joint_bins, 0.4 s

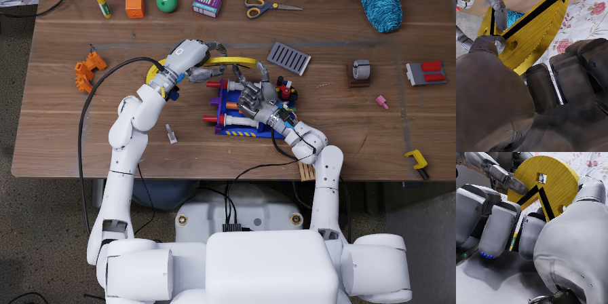R joints -59 8 8 -92 88 -56 2, 552 -14 230, 46 33 82, -19 -87 45, 59, tips -64 -135 232, -63 -205 232, -25 -142 130, -7 -151 124, 12 -154 121. L joints 53 24 6 -107 32 -19 -21, 561 48 245, 22 -70 -68, 94 -5 35, 12, tips -49 154 224, -50 172 224, -20 146 129, -1 148 123, 18 153 118. Camera -14 54 1279, 29 -1 -96, -2 -100 0

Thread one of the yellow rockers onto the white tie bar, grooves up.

128 128 128 129 127 128 129 42 128 128 128 128 128 128 128 128 128 128 128 128 128 128 128 128 128 128 128 128 128 128 41 127 127 129 127 130 129 128 128 128 128 128 128 128 128 128
